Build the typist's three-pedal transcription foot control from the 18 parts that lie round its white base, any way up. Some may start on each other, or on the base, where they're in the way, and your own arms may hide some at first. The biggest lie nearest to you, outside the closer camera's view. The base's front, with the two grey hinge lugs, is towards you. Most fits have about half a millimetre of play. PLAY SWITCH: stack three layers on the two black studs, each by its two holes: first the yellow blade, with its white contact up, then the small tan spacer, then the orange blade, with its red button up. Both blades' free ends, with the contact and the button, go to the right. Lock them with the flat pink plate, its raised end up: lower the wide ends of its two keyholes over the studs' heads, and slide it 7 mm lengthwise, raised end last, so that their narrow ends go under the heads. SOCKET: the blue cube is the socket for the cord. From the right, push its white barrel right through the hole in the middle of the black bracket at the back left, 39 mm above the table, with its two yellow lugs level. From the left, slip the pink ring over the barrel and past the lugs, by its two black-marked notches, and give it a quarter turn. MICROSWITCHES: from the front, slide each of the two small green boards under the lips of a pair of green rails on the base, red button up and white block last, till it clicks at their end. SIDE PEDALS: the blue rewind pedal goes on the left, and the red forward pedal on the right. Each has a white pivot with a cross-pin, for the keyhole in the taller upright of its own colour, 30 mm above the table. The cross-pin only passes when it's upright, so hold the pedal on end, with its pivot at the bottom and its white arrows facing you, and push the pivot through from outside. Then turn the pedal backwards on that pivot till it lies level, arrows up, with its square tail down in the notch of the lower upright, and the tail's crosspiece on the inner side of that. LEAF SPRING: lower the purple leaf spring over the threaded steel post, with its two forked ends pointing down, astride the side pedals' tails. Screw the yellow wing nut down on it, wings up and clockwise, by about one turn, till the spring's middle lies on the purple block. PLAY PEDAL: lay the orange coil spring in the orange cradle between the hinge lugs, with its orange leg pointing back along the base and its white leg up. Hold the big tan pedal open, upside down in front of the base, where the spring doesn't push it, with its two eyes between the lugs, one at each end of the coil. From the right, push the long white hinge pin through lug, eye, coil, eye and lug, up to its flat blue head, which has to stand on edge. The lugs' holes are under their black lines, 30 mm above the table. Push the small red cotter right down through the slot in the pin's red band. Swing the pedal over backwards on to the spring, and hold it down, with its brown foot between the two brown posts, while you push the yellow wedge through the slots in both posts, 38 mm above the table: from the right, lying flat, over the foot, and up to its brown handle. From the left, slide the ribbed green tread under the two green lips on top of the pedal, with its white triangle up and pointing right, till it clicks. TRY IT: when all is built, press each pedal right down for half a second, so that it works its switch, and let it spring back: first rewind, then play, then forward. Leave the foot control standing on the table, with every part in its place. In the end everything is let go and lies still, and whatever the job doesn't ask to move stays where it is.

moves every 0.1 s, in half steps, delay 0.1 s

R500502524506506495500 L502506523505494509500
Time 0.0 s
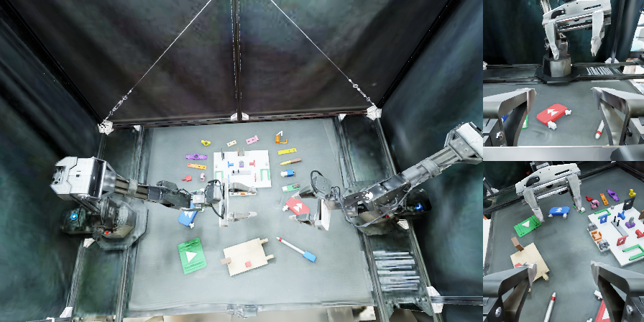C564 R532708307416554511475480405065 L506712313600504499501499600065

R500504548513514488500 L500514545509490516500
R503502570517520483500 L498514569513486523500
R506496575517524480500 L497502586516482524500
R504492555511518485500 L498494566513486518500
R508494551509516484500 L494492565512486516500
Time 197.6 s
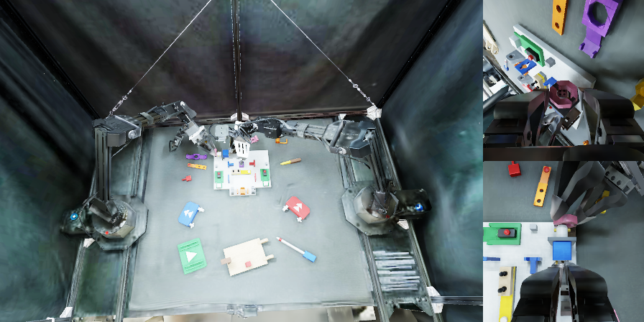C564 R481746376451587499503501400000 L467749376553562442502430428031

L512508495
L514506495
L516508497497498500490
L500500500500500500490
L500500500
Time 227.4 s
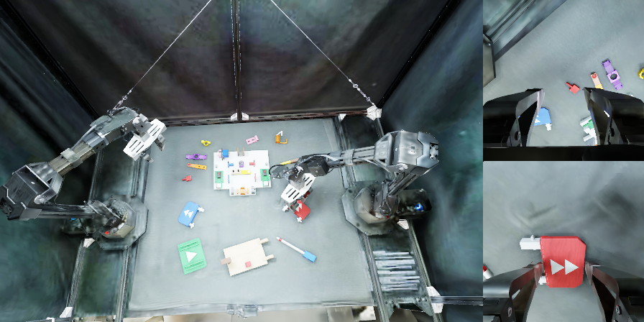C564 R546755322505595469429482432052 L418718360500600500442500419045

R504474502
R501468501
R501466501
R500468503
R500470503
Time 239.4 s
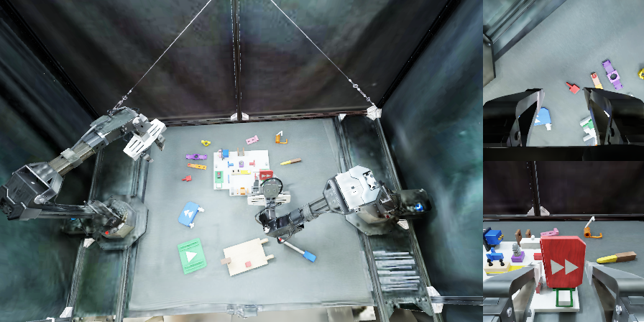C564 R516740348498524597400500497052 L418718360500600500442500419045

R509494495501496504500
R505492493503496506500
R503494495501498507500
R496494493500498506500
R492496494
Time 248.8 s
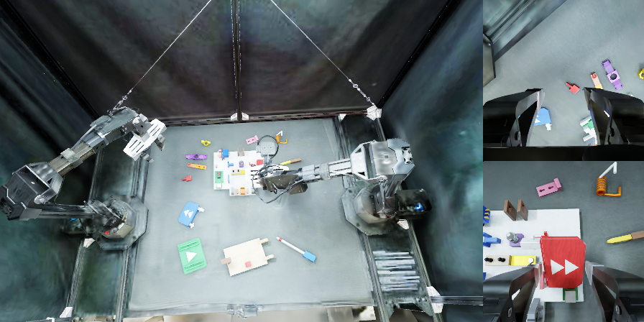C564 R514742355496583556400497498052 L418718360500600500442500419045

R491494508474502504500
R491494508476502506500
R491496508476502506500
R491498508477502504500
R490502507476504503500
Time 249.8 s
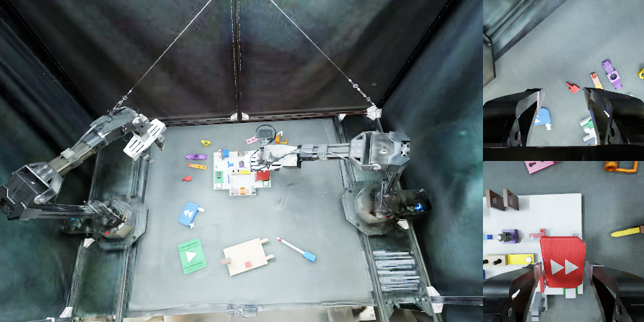C564 R514744357498597524400498500052 L418718360500600500442500419045

R487504504476502503500
R487504504476502503500
R489504502471504504500
R489506502466504504500
R487504501473502503500
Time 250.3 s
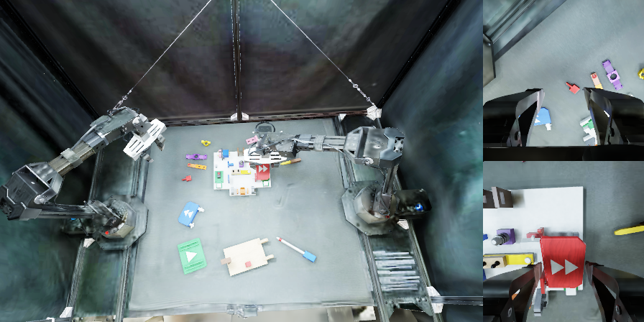C564 R514746358498600505400498501052 L418718360500600500442500419045

R486500499481502503500
R487500501484500503500
R487500501483500505500
R489500499480502505500
R487500498480502505500
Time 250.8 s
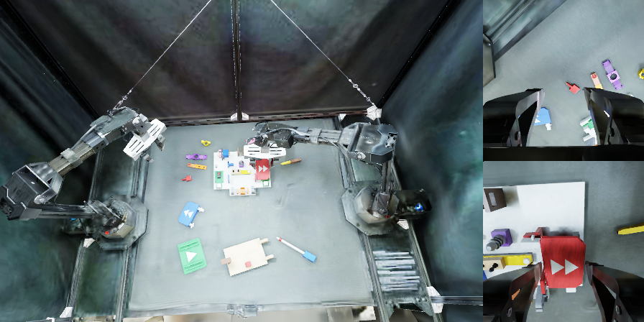C564 R514747359499599489400499502052 L418718360500600500442500419045

R487500498481500503500
R487498498483500505500
R488500495483500505500
R486498494483500505500
R486496494487500504500
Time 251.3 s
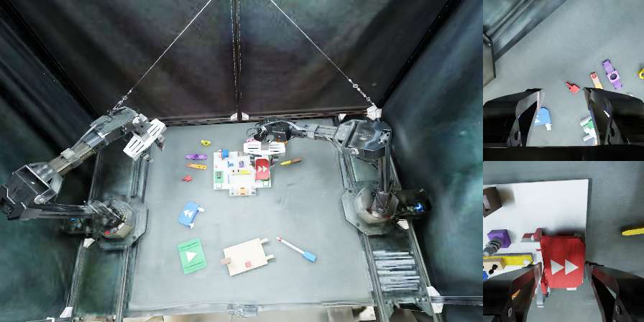C564 R513748359498597477400498502052 L418718360500600500442500419045

R486494494493500504500
R488496495
R488494495
R486494494
R486494494
R486494494
R488494495
R486494494
R488494495
R488496495
R488496495
R488496495
R489496494
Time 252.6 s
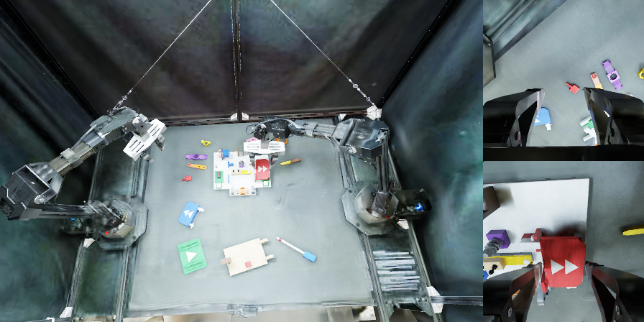C564 R513748359498596473400499502052 L418718360500600500442500419045

R488494495
R489496494
R489496494
R489496494
R489496494
R489496494
R489496494
R496498498 L512508489496516498500
R501500501500500500500 L525516480495530497500
R500498500500500500514 L534524472493538495500
R500498500500500500511 L539528465490542495500
R501478507500500500506 L537528464490542495519
R501458516 L535530464492542494519
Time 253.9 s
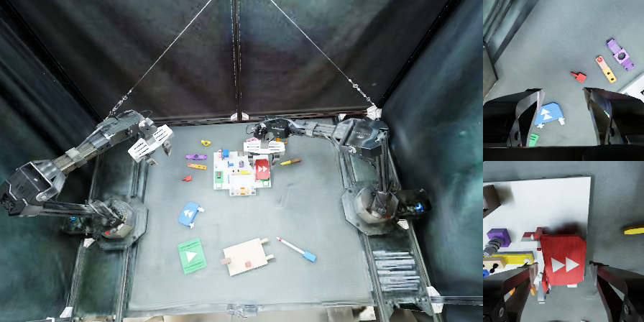C564 R513748359498596472400498502062 L424721355503600495425499434049

R512436513504500499500 L530528462492538494511
R525418510507500499500 L527526465493536495500
R525420510510500502500 L522520470495528497500
R535424501511500503500 L522520470495526497500
R547430490511502501500 L522520470493528495500
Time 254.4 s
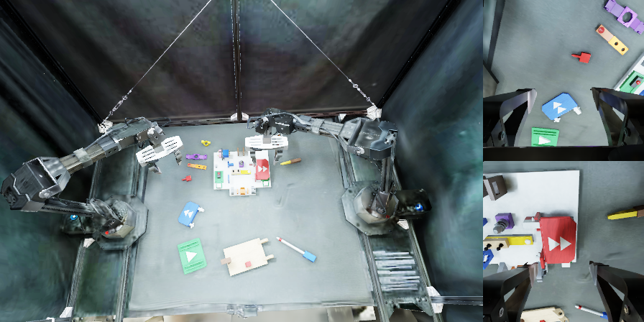C564 R516736358499596473400499500062 L430726349505599490410500456064

R555436483511502498500 L520520469493528495500
R561444478513500496500 L520520469493528495500
R565450471514498498500 L519520467495530494500
R564454470513498499500 L519520467495528494500
R568458471514500498500 L516520464493528495500
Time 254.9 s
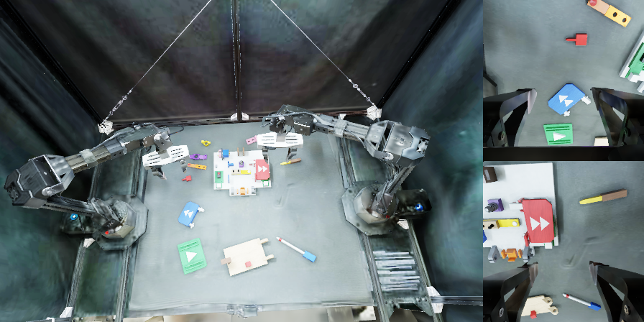C564 R526723353499598481400499500062 L434730343506599485403502476064

R574464472513500496500 L516520464493530495500
R571468471513500496500 L515520465495528497500
R574474472513500496500 L516520464495528494500
R578478473513500496500 L515520463495530494500
R577482475513500496500 L513518464495528494500
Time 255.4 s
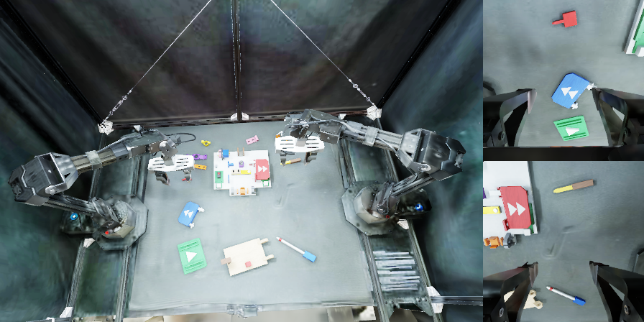C564 R540715347499599489400499500062 L437733337506598480400506497064

R581494476513500496500 L514520461493528495500
R583506476514500495500 L514522461493530495500
R573512480513500496500 L512518462495528494500
R552532489510500496500 L511522458493530493500
R534552496507500496500 L513526451493536493500
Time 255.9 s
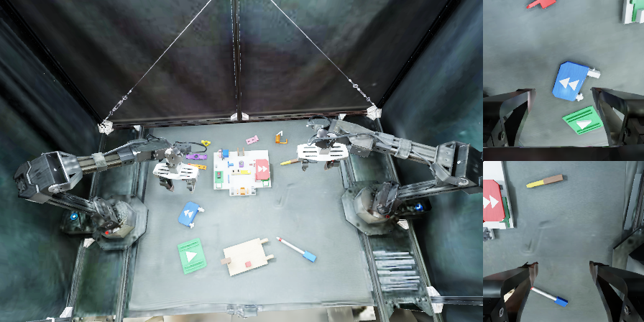C564 R556713341498600498400498500062 L440737330506597475402511518064

R520552501 L510534448492536494500
R513540502 L507532454495530494500
R508530503 L505528461495524494500
R510522505 L503520473496516496500
R508516503 L501520480496510498500
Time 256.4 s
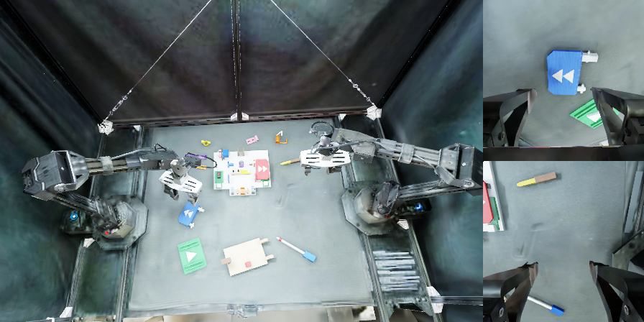C564 R558720340498600499400498500062 L442743322505595470409517539064

R508514503 L499520484
R508512503 L499520484
R507512505 L499520484
R508512503 L498516486
R508512503 L496514487
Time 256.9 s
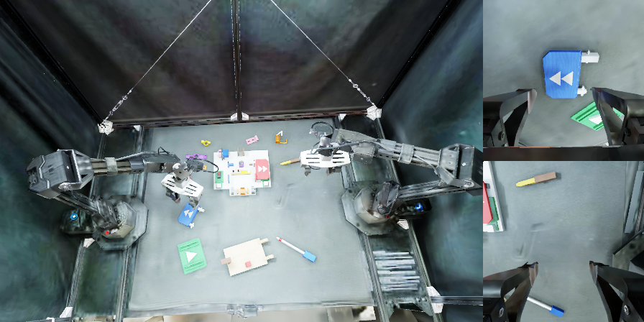C564 R558720340498600499400498500062 L442746320504595469410517541064

R508512503 L498516489
R507510505 L498516489
R508512503 L496510490
R505508503 L498506491
R505508503 L498504491
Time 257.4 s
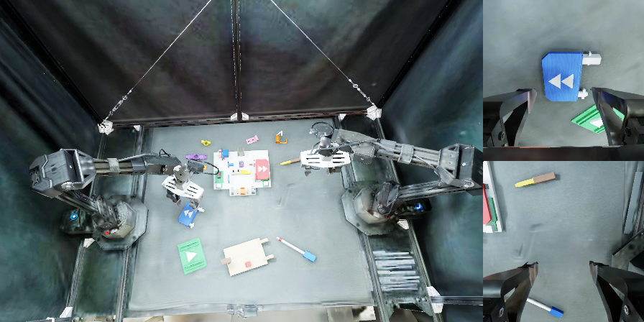C564 R558721340498600500400498500062 L442749319504595469410517541064

R505508503 L498502491
R505508503 L498502491
R505508503 L496502493
R505508503 L496502493
R504508502 L498502491
R505508503 L498502491
R505508503 L496502493
R505508503 L496502493
R505508503 L498502491
R504508502 L498502491
R505508503 L496502493
R504508502 L496502493
R504508502 L498502491
R505508503 L498502491
R505508503 L496502493
R505508503 L496502493
R505508503 L498502491
R505508503 L498502491
R505508503 L496502493
R505508503 L498502491
R505508503 L496502493
R504508502 L498502491
R504506502 L495506488500504500500
R505506503 L494510484
R504506502 L493512480499506501500
R504508502 L494512481
R505506503 L495514483
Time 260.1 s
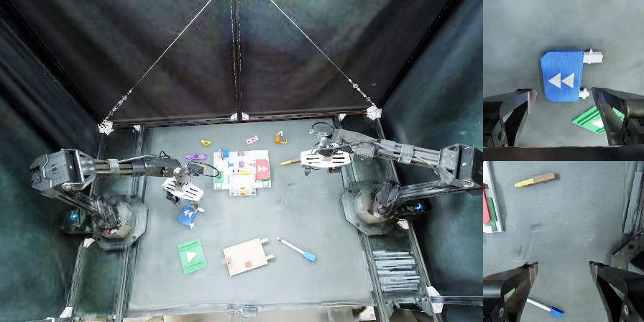C564 R558721340499600500400499500062 L442750318504595469411517542064

R504506502 L496516487
R504508502 L495518488
R505506503 L496518490
R504508502 L498514491
R505506503 L498516491
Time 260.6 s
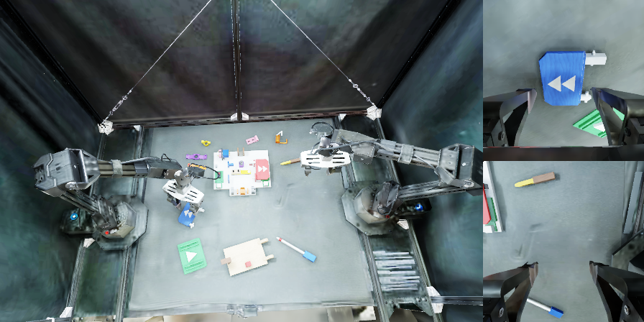C564 R558721340499600500400499500062 L442753317503595469411517542064

R505506503 L495518491
R504508502 L496514493
R505506503 L496512493
R505508503 L496510493
R505506503 L495510491
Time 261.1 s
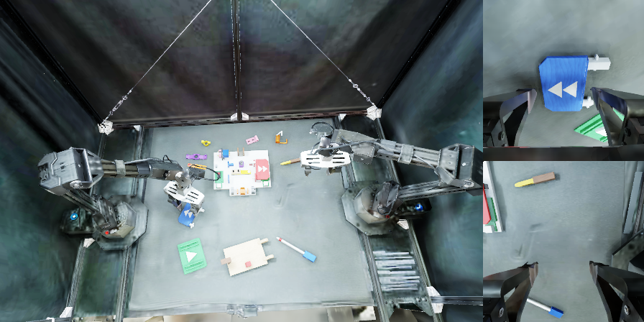C564 R558721340499600500400499500062 L442755317503595469411517542064

R505508503 L495510491
R505508503 L495512491
R505508503 L500500500500500500500
R505508503
R505508503
R503506503
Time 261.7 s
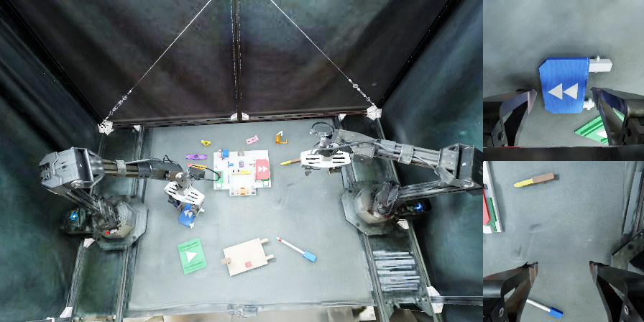C564 R559721340499600500400499500062 L442756317503595469411517542064

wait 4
L499502499
L500504500
L500504500500500500494
L500504500500500500494
L500504500500500500487
